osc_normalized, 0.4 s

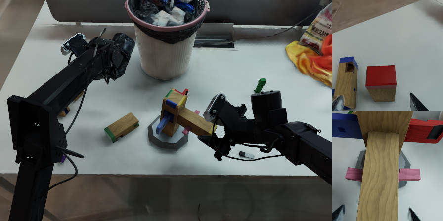R 363 -89 130, 36 69 -63, 88 -47 -1, 60. L 534 305 149, 36 78 -50, 91 -42 0, 63. Camera -2 12 716, 58 2 -81, 6 -100 2

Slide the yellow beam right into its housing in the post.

[-0.005, 0.000, 0.001, -0.001, -0.007, -0.009, -0.06, 0.000, 0.000, 0.000, 0.000, 0.000, 0.000, -0.46]
